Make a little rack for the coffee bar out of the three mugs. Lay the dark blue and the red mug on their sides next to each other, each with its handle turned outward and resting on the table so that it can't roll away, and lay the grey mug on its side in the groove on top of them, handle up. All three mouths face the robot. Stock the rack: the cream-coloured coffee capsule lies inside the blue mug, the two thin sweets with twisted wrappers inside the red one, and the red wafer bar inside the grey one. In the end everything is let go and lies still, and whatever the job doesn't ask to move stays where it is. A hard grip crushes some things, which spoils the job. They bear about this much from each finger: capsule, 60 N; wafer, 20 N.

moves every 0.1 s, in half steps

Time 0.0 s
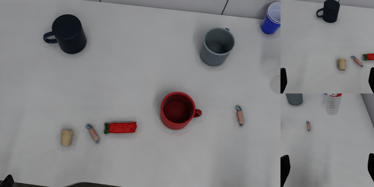C571 R580660240518555582598490485100 L424656261516556581599489488100

R495504509492494501492 L510510527499498494500
R490508515482490500492 L517518554499496490500
R487510522476486501500 L524524576498494486500
R490502515484490500500 L522514558500496488500
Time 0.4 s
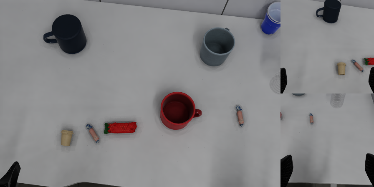C571 R578662242513563576599490491093 L426660268516557581598485491100

R488498518484490500500 L522512560498500486500
R487498522482488498500 L525516567496502484500
R485500526478486499500 L529522579493502481500
R488496520486490498500 L521514556496502484500
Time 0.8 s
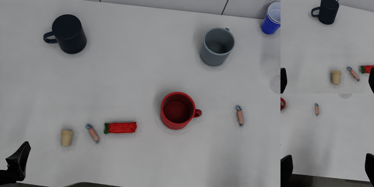C571 R576664244509572568599489498093 L429663279520559578597478492100

R489496524486490500494 L524514557496500486500
R486498528484488498494 L525518565494500487500
R484500532480486499500 L529524579494500485500
R491496525488492498500 L519514556496498486500
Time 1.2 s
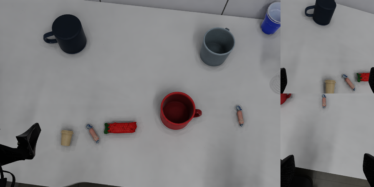C571 R574665247505580560599490506087 L433666289525561575595471492100

R490498528486492498494 L520514558501498490500
R484500532484488498494 L521518566501496492500
R481504539479486497500 L525522581501494494500
R486500530488490498500 L516512558503494496500
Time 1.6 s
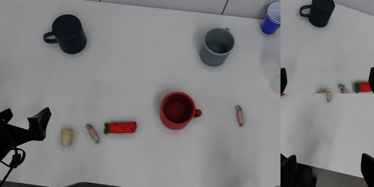C571 R572667251503587550599489513082 L437671298526562574594467493100

R482500533486490498493 L516506562506492499500
R479504539484488498493 L520510572508490501500
R474508548480486499500 L525510585510488503500
R481504537486490500500 L516504562508490501500
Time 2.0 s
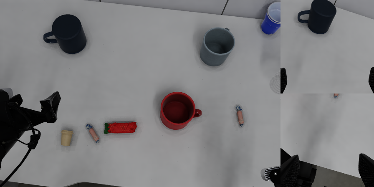C571 R569669256501592539598490520075 L440675309523561576595469496100

R475506544486488500489 L514506563510488503500
R471510552484486498489 L517508570513486508500
R464514563479484497495 L523514582513484510500
R459516572482484498488 L519512580516484514500
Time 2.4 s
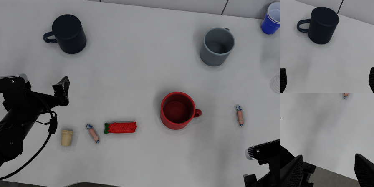C571 R564671263500596527596492527062 L444678320515558580597474500100

R458520576484484500488 L516510573516484514500
R456522578486484500494 L515510569518484514500
R454522581490484501484 L514508561516484514500
R454520581492486501484 L511506555516484512500
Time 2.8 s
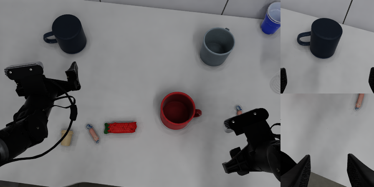C571 R557676275499599516593495536042 L447681330505552585598482506100

R452520581494486503492 L511506551516484512500
R452522581496488503500 L511506551516484512500
R452522579499488504500 L510506549514484514500
R464516561501490504500 L507502537511486511500
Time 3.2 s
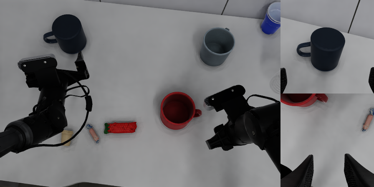C571 R550681287496599512591498541038 L449683338495546589599489512100

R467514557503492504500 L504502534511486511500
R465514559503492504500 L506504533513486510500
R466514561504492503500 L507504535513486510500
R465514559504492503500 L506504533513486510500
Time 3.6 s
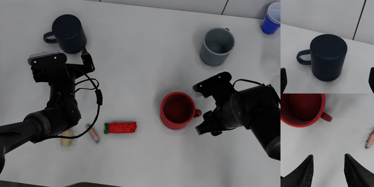C571 R545684296495599512590500544038 L450684343486540591598494518100

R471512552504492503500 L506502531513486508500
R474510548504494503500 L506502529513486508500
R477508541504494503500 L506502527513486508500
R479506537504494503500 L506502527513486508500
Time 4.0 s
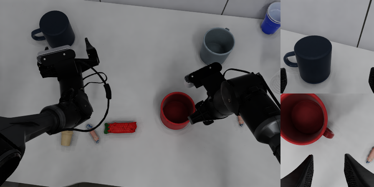C571 R542686302493599512588501547038 L451686348479534592597497524100

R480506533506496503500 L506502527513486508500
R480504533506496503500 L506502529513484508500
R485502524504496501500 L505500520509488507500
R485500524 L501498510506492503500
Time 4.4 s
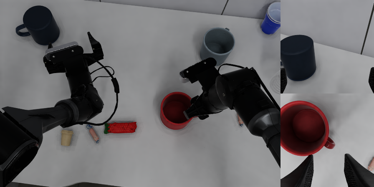C571 R539688306492599514588501548038 L453687353472528592596500530100

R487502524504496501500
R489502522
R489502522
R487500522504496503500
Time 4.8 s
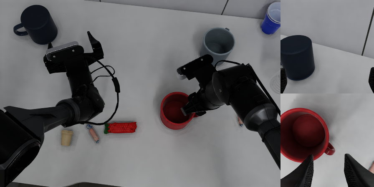C571 R538689308491599514587501549038 L452687353471527592595500530100

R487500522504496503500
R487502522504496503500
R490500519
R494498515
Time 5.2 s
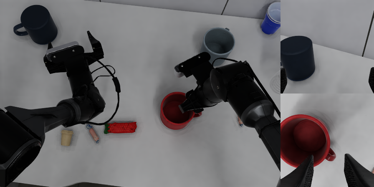C571 R537690310490598514587502549038 L452686353470526592595500531100

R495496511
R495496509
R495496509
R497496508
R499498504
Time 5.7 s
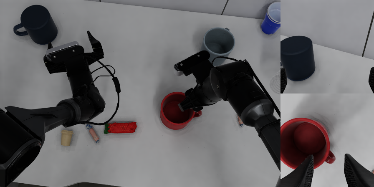C571 R536689311489598516587501550038 L452686353470526592595500531100

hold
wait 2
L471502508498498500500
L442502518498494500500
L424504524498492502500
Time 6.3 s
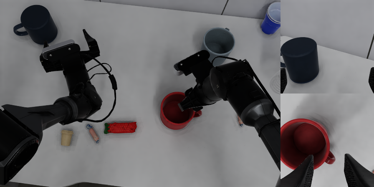C571 R536689312489598516586501550038 L447686354467526591594500534100

L438504518
L451504514498498500500
L459504513
L463504513498500498500
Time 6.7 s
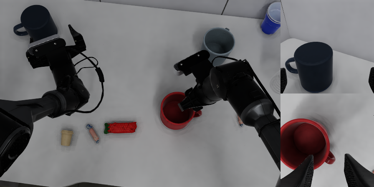C571 R536689312489598516586501550038 L439687357464525590593501537100

L465504511
L471502508
L478504505498502498500
L482502504
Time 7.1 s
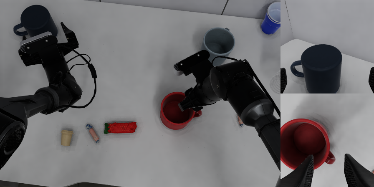C571 R536689312489598516586501550038 L434687359463525589592500539100

L482502504498500498500
L482502502
L482502504
L488502504
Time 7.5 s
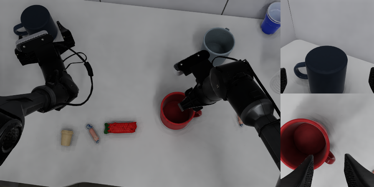C571 R536689312489598516586501550038 L431687360461525589592500540100

L494502501
hold
hold
hold
R497524504494500501500 L491520521
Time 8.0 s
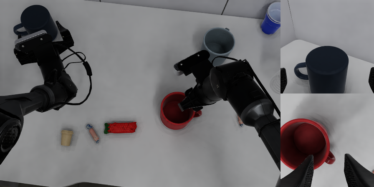C571 R536689311489598516586502550038 L430687360462526589592500539100

R493548509490500501500 L479536543
R491548509490498501500 L480536545
R491550509488498502500 L479536551
R493550511488500502500 L479534557
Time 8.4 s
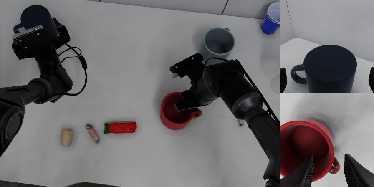C571 R534698312489599509586505551038 L426693367462526589592500539100

R497550510488500502500 L480528559
R499546506486500502500 L477524557
R501530504492500501500 L482516545
R502516502 L489512536500500502500
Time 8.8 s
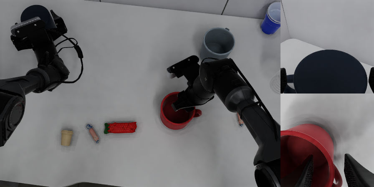C571 R533705313488599503586509551038 L423697376462527589592499540100

R502506502 L495508525
R502504500 L496506517
L499504510
L499504506
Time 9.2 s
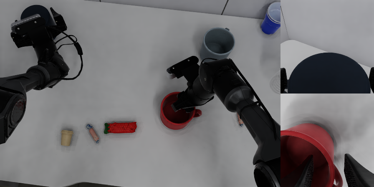C571 R533706313488599503586509551038 L422697378462526589592499539100

L499504506
L499504506
R502502502498500500488 L499504506
R502502502498500500488 L499502506
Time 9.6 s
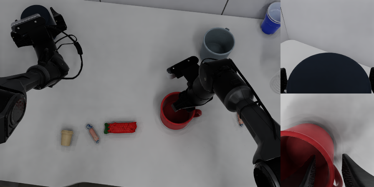C571 R534706313488599503586509551029 L422698378462526589592499539100

R502500502500500500468 L501502504
R502498500500500500473
R500498498500500500488 L500500502500502500460
R500498498500500500491 L500500500500502500460
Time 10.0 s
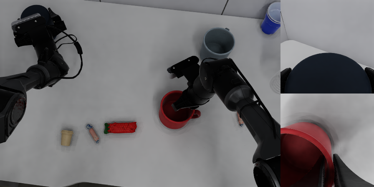C571 R534706313488599502586509551009 L422698379463526589592500539086

R499488496504500499491 L500500500500500500460
R499476492508500499491 L500500500500500500460
R498452486516502498491 L500490498500500500460
R498432486524502497491 L500484498
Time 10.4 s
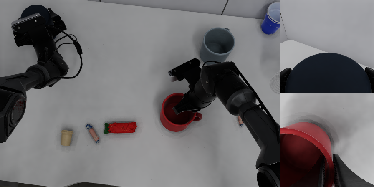C571 R534704310489599504586508551009 L422698379463526589592500539086

R495424493528500498491 L500480498
R494442501522500499491 L500480498
R495464505514502500491 L497468496
R497480506510502501491 L496458497
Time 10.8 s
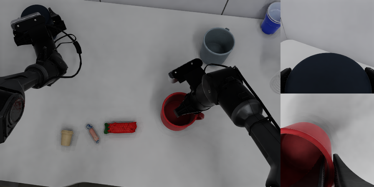C571 R534698309490599512586503551009 L422698379464529589593501537086

R497484506508500501491 L496450497
R495482509508500501491 L496446499506496499490
R495480509508500501491 L494442501510496499490
R495484509506500501491 L494440503510496501490
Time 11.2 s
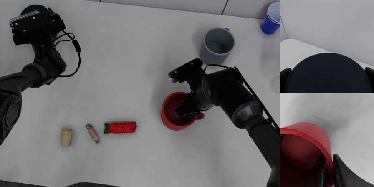C571 R534697310490599514586502551009 L423696378464531588593501537086

R497490506 L494440503510496501490
R499494504 L494440501510496501490
R499496504 L494442501510496501490
R499496504 L494448503510496501490
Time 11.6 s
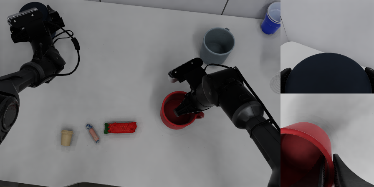C571 R534696310490598515586501551009 L423693378464531588593501537086

R498498502 L494454503510496501490
L494458503510496501490
L494458503512496500490
L494456503512496500490
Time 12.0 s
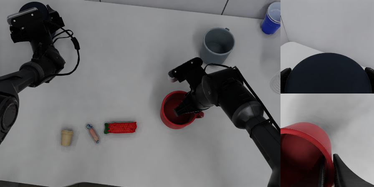C571 R534696310490598515586501551009 L423693378464531588593501537086

L494456503512496500490
L494462503510496501490
L496472501508496501490
L498484500
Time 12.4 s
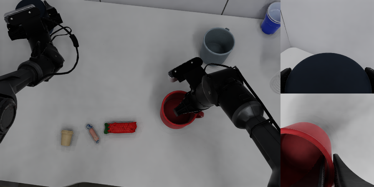C571 R534696310490598515586501551009 L422688378463528589592500539086

L500492500
hold
hold
hold
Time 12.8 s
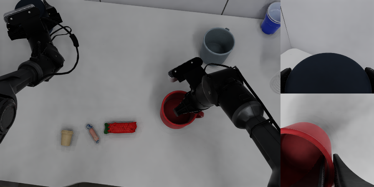C571 R534696310490598515586501551009 L422688378462527589592500539086

hold
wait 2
L524498497497512490490
L547498490492524483490
L569504485487534476490
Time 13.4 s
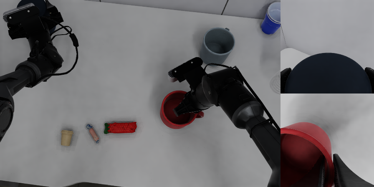C571 R534696310490598515586501551009 L425686378469530590594495534086

L582514481482538474490
L588520478478538473490
L590522476476538473490
L591522474475538475490
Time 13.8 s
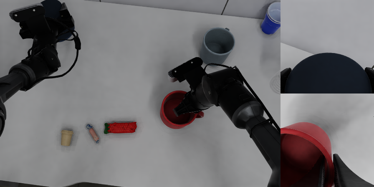C571 R534696310490598515586501551009 L438686375492540591597482516086

L591522472473538477490
L593522470469536480490
L595522469467534482490
L572516476476524487490
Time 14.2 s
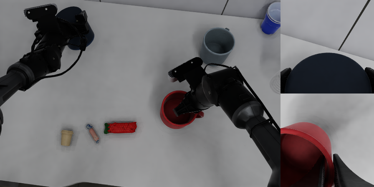C571 R534696310490598515586501551009 L453688371514553584596473502086

L570510479476522489490
L574508476475522491490
L568508479477520493490
L573508474475520497490
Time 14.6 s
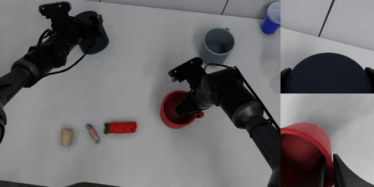C571 R534696310490598515586501551009 L464688368525560576594468494086

L577510474474520499490
L577514472472518502490
L552520479476510503490
L536538481481508507490
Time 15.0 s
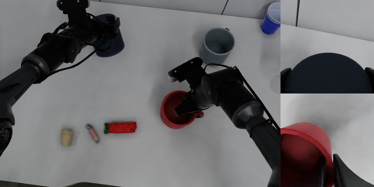C571 R534696310490598515586501551009 L476687365533567567593466488086

L526548484483506506490
L524550487485504506490
L519540487486504504490
L509536491488502504490
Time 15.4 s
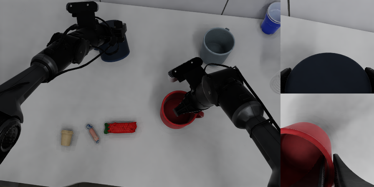C571 R534696310490598515586501551009 L479691364533571563594468487086

L501536494492500503490
L499536494492500501490
L499534496494500501490
L499534496
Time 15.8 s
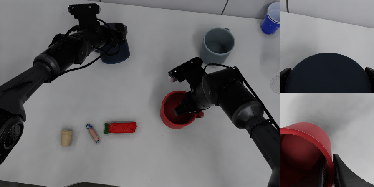C571 R534696310490598515586501551009 L480694364533572562594469486086

L497534496
L497536494494498501490
L495534493494498501490
L495530493494498501490
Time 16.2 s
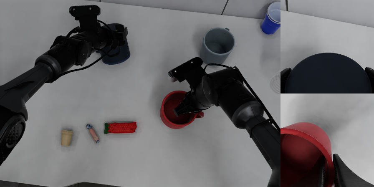C571 R534696310490598515586501551009 L480696364533571562594469486086

L497524492494498501490
L497522494494498501490
L497522494494498501490
L497522492494500501490
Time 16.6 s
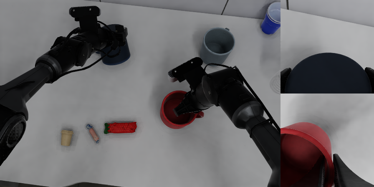C571 R534696310490598515586501551009 L480697364533571562594468487086

L497518494
L497514494
L497512494
L497512496
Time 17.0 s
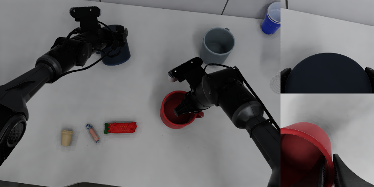C571 R534696310490598515586501551009 L480697364533571562594468487086

L497512494
L497510496
L497510496
L497510496
L497508496
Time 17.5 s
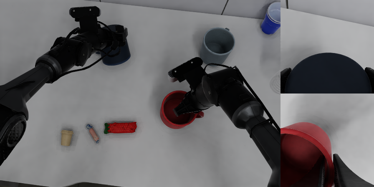C571 R534696310490598515586501551009 L480697364533571562594468487086

L497508496
L497508496
L497508496
L497508496
L497506496
L497506496
L499506496
L499506496
L498506498
L500506498
L500506498
L500504498
L500504498
L500504498
L500504498
L500504498
L500504498
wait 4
L501504510498500500509
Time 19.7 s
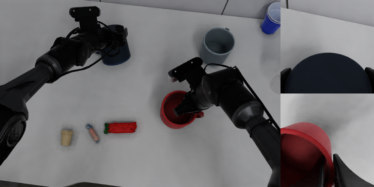C571 R534696310490598515586501551009 L480697364533572562594468487086

L503506520
L506504531
L509502535
L509502535
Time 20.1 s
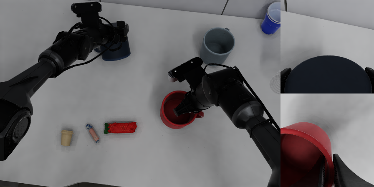C571 R534696310490598515586501551009 L481699368533572561594467488086

L509500535
L511500537
L511498537
L511498537
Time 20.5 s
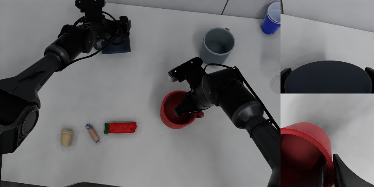C571 R534696310490598515586501551009 L482702373533573559594467489086

L511498537
L511498537
L513496537506500499500
L513490539510500499500
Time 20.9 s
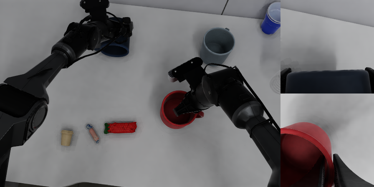C571 R534696310490598515586501551009 L484708376531576556594468490086

L515480540512500498500
L515484540514500498500
L515496538512502496500
L500500500500500500500
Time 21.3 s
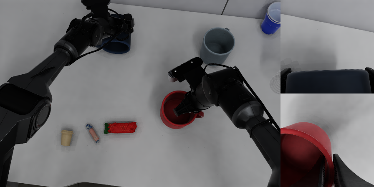C571 R534696310490598515586501551009 L484708379531576557594468491086

L500500500
L495494493
L497492494
L499494496
